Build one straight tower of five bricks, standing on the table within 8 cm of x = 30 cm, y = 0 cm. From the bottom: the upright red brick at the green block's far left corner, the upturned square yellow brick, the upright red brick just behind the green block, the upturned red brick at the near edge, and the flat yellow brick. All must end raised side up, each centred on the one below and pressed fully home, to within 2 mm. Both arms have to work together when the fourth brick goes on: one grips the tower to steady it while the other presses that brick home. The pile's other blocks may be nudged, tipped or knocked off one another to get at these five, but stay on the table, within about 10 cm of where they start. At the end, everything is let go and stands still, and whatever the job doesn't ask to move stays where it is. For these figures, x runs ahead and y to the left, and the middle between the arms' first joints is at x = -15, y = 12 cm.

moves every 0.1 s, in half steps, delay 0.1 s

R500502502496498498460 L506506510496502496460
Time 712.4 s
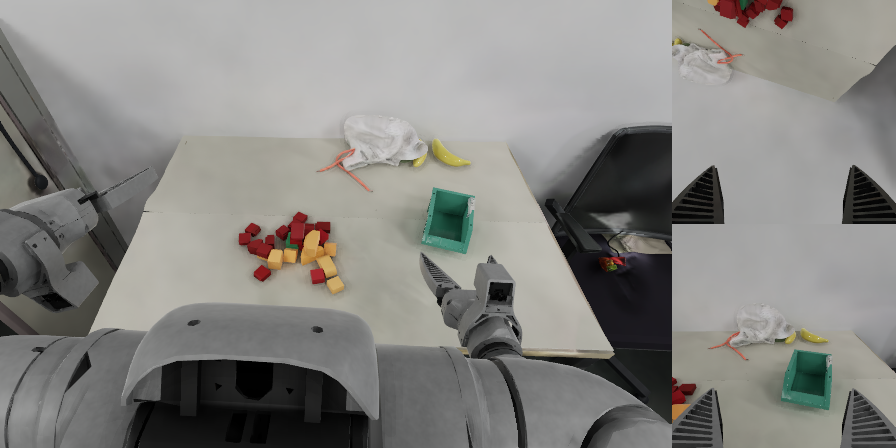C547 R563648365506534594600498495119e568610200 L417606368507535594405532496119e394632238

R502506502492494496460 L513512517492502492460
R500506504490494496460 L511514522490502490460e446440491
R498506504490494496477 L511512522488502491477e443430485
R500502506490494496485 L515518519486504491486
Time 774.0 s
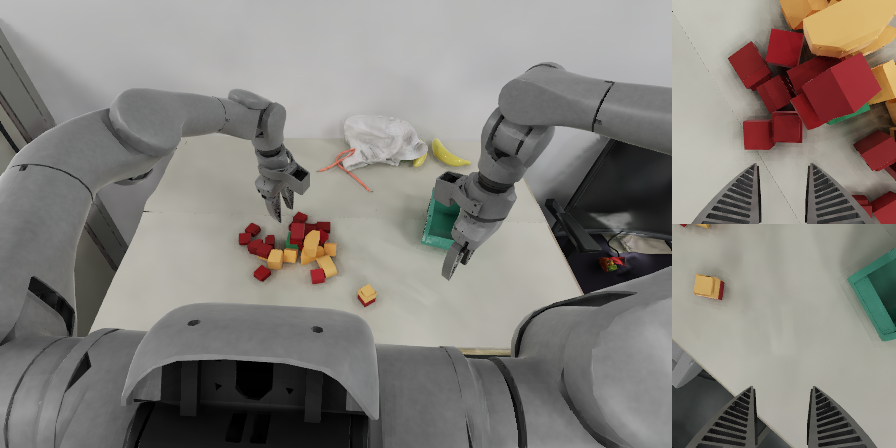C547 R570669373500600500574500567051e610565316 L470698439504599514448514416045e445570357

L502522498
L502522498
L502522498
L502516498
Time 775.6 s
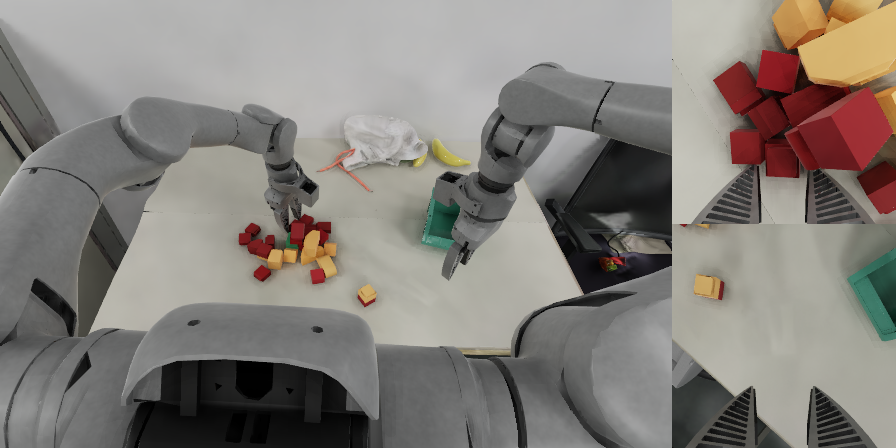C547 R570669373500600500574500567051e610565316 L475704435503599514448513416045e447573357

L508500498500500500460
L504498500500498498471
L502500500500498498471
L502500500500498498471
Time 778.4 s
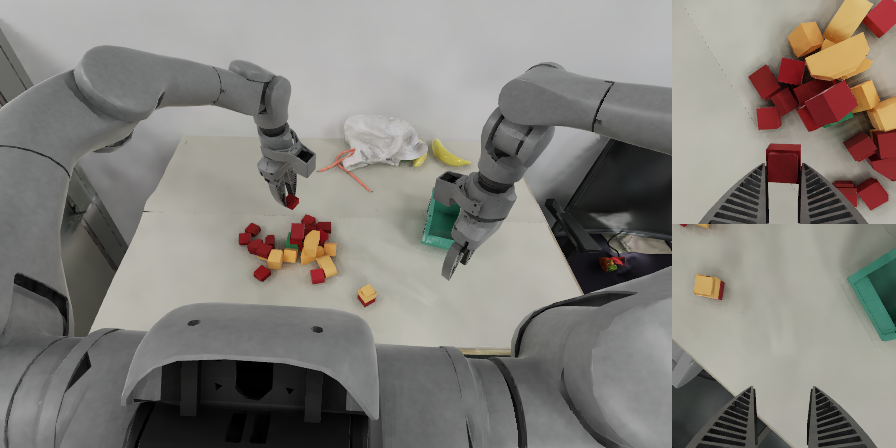C547 R570669373500600500574500567051e610565316 L473682437504599514448514416030e442557355

L500468498
L500476498
L500488498
hold
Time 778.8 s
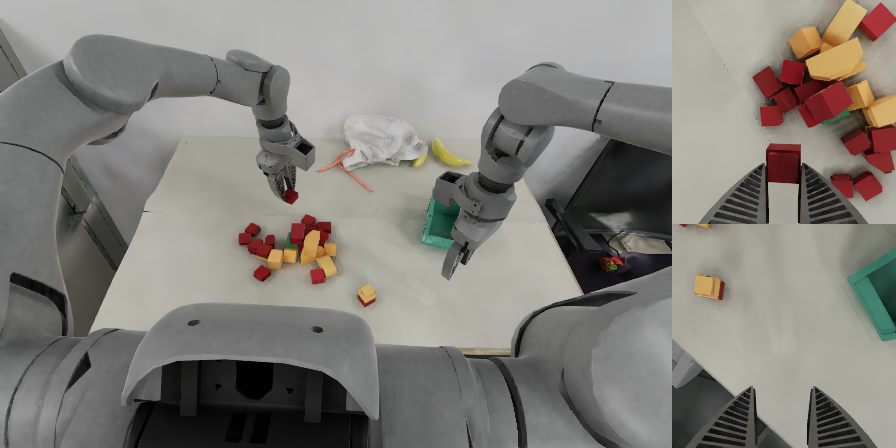C547 R570669373500600500574500567051e610565316 L473677437504599514448514416030e441553355

hold
hold
hold
hold
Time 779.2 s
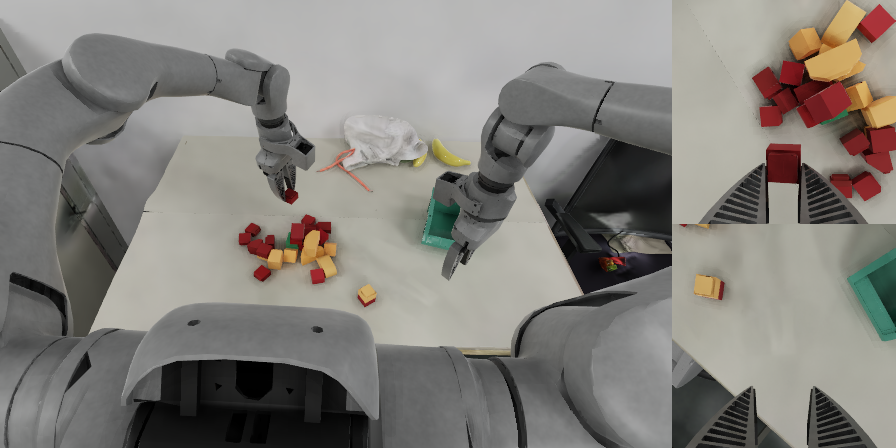C547 R570669373500600500574500567051e610565316 L473677437504599514448514416030e441553355

hold
L520504491500504500490e508500500
L567512467500512498490e522494497
L625522432500522496490e538486492
L663530392500530498490e551480486
L673538356500536498490e561476481
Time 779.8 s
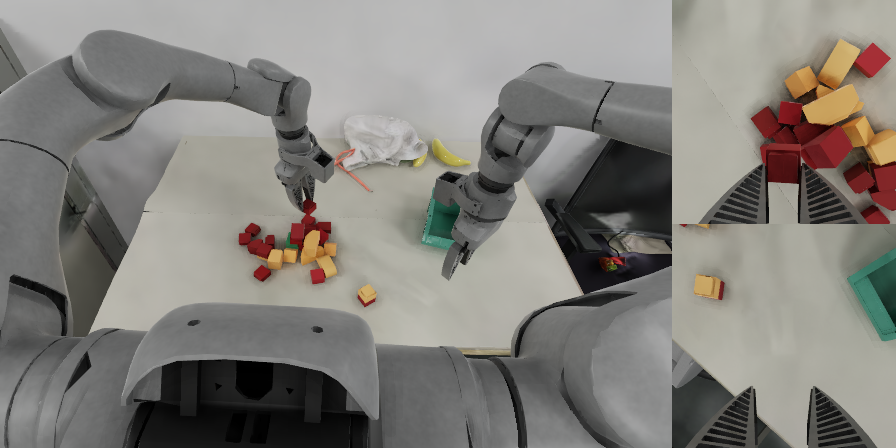C547 R570669373500600500574500567051e610565316 L485679430506599513442514420030e444552354

L656544329500538500490e563474477
L624544320500538504490e563476473
L586540334500536504490e557480473
L552534365500528504490e543486478
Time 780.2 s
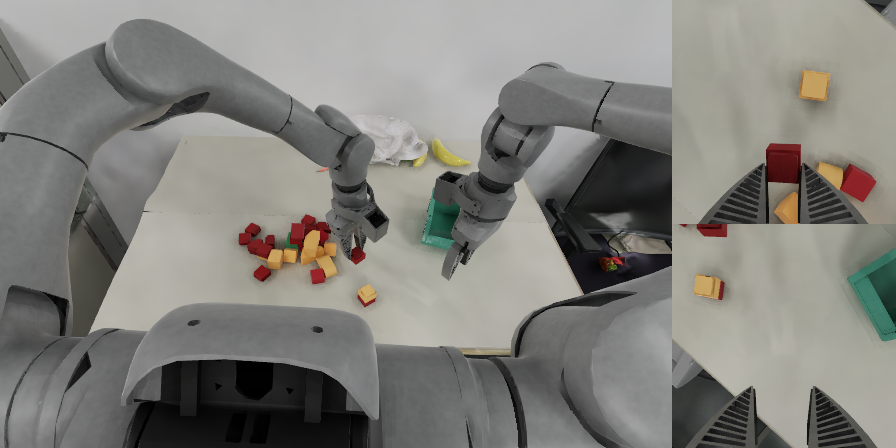C547 R570669373500600500574500567051e610565316 L519688394510599510422514439030e457547349

L526520417500518504490e527492485
L510508465500508502490e514496493
L504502496
L504500502
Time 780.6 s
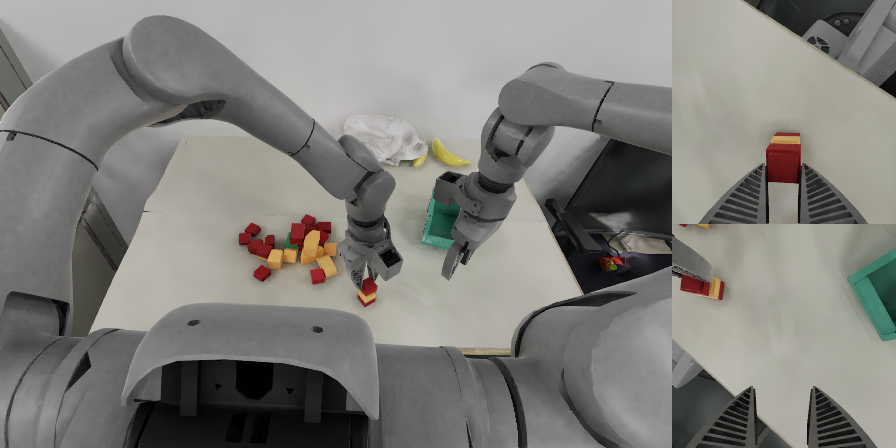C547 R570669373500600500574500567051e610565316 L523692379508599509416512447030e462545346

hold
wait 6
L498502502
L498504502
L500506502
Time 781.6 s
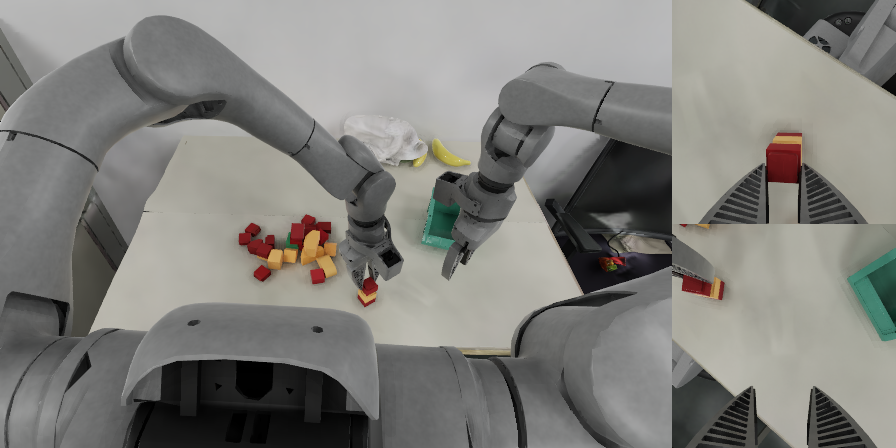C547 R570669373500600500574500567051e610565316 L524692379509599509416512447030e462545346

L500504500
L500504498
L500506498
L500506498
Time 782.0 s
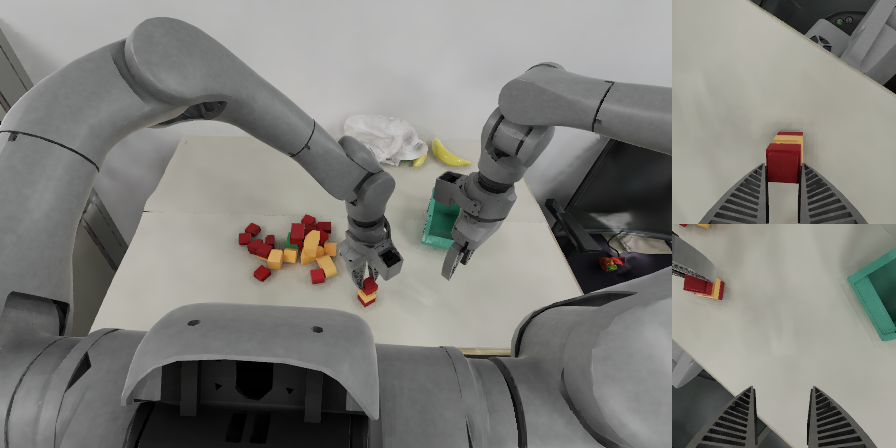C547 R570669373500600500574500567051e610565316 L524692380509599509416512447030e462546347

hold
Le492506506
Le490506506
hold
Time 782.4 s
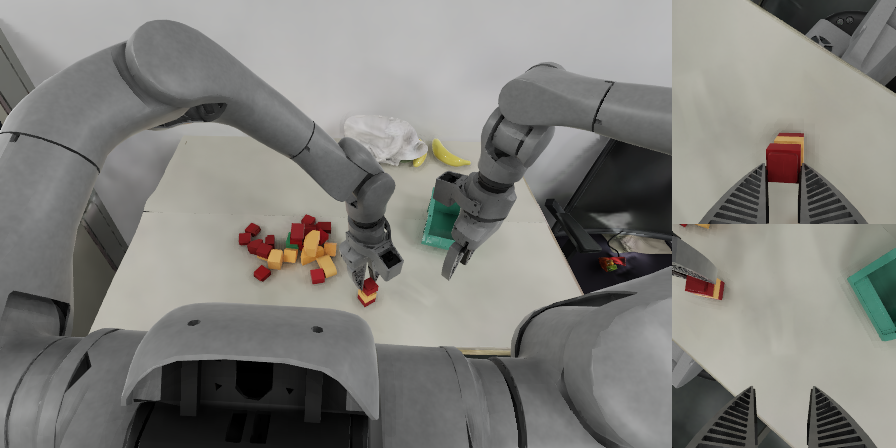C547 R570669373500600500574500567051e610565316 L524693380509599509416513447030e462546347

hold
hold
hold
L500500500
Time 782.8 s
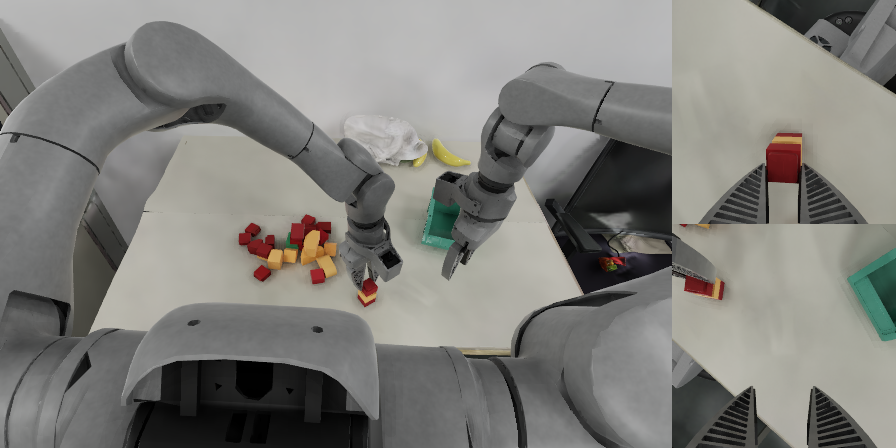C547 R570669373500600500574500567051e610565316 L524693379509599509416512447030e462547347

L498502500
hold
L500502500
L500504500
hold
L500504502
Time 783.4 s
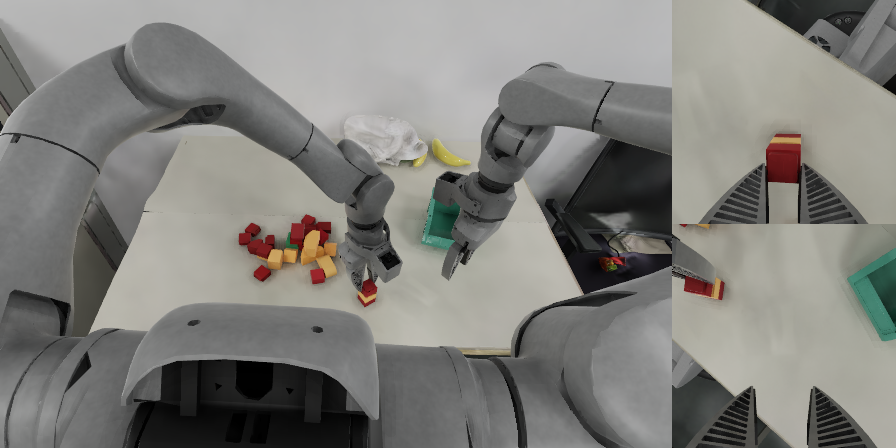C547 R570669373500600500574500567051e610565316 L524694379509599509416512447030e461547348

L500504502
hold
L500504502
L500504502
L500504502e492508506
L500504502e492510506
L498506498
L498504498
